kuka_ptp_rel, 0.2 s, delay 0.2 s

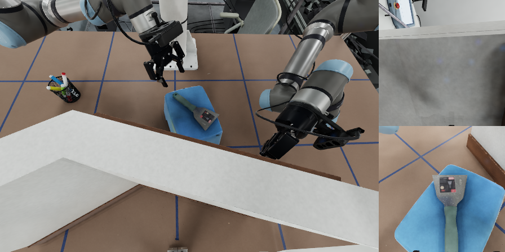R joints 24 -54 114 -79 90 29, 409 1 250, 36 39 -85, 74 -68 1, 88. L joints -55 -127 -67 -186 -95 -125, 748 194 343, 69 -69 -21, 15 -15 98, 1. Camera 803 9 703, -41 7 -91, 6 100 5

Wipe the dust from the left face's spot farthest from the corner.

L: PTP_REL {A1 0.74, A2 1.09, A3 -1.95, A4 0.81, A5 0.72, A6 0.18}
L: GRIP(22.2)
